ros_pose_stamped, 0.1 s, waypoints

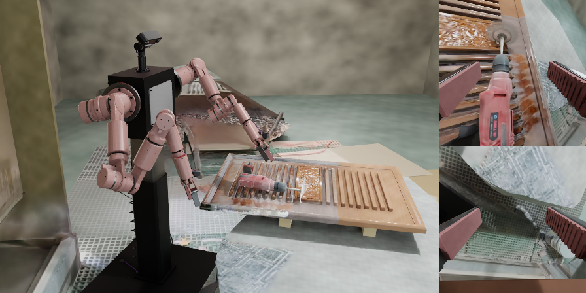R 387 -441 1043, 30 2 -95, 61 -77 18, 81. L 564 -5 1065, 63 -31 -71, -6 -93 35, 81. Camera 924 -1683 1754, -31 88 -34, 94 34 0
right_pose: {position: {x: 0.3866, y: -0.4413, z: 1.0426}, orientation: {x: 0.929, y: 0.337, z: 0.144, w: 0.043}}
right_gripper: {position: 0.0814}
left_pose: {position: {x: 0.5637, y: -0.0049, z: 1.0651}, orientation: {x: 0.924, y: 0.034, z: 0.336, w: 0.179}}
left_gripper: {position: 0.0812}

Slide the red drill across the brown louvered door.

finished: true
